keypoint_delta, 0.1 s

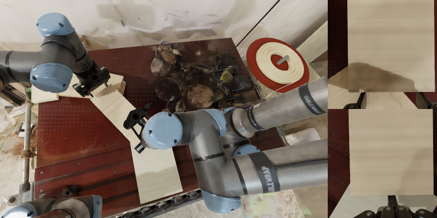R 8 609 91, -9 99 8, 70 0 72, 0. L -210 618 299, 9 99 -9, -69 0 -72, 72. Camera 748, 11 93 34, 99 -12 0

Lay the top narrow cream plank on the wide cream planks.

R508501478502500508497500500 L523503486500500503500500490
